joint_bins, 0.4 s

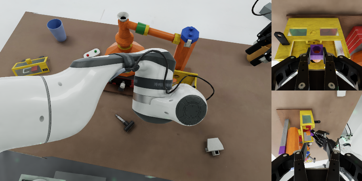R joints 40 5 -46 -88 34 79 87, 526 -280 352, -19 50 -85, -98 -6 18, 48. L joints -39 16 -18 -108 53 136 94, 500 -90 136, 60 1 -80, 1 100 2, 30. Camera 140 4 763, 45 8 -89, 19 -98 1

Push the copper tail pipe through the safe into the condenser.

128 128 128 128 128 128 128 140 127 131 130 129 131 129 125 0
